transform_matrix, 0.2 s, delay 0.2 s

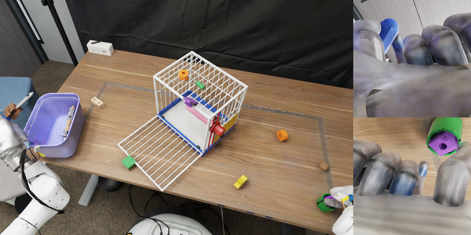R 392 -506 80, 11 7 -99, -46 89 1, 53, tips -51 -138 220, -55 -210 221, -19 -163 137, 1 -168 131, 22 -172 125. L 383 626 218, 52 72 -46, -7 57 82, 22, tips -40 146 213, -42 191 217, -11 152 137, 10 155 132, 31 158 127. Camera 35 -43 880, 58 12 -80, 21 -98 0
right matrix: -0.883 -0.456 0.112 0.392 -0.450 0.890 0.072 -0.506 -0.132 0.013 -0.991 0.080; gripper: 0.053; thumb: -0.051 -0.138 0.220; index: -0.055 -0.210 0.221; middle: -0.019 -0.163 0.137; ring: 0.001 -0.168 0.131; little: 0.022 -0.172 0.125
left matrix: -0.854 -0.066 0.517 0.383 0.392 0.571 0.721 0.626 -0.343 0.818 -0.461 0.218; gripper: 0.022; thumb: -0.040 0.146 0.213; index: -0.042 0.191 0.217; middle: -0.011 0.152 0.137; ring: 0.010 0.155 0.132; little: 0.031 0.158 0.127

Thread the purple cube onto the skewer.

right matrix: -0.879 -0.461 0.121 0.396 -0.457 0.887 0.066 -0.504 -0.138 0.003 -0.990 0.085; gripper: 0.056
left matrix: -0.899 0.232 0.371 0.368 0.424 0.254 0.869 0.641 0.107 0.939 -0.327 0.202; gripper: 0.003
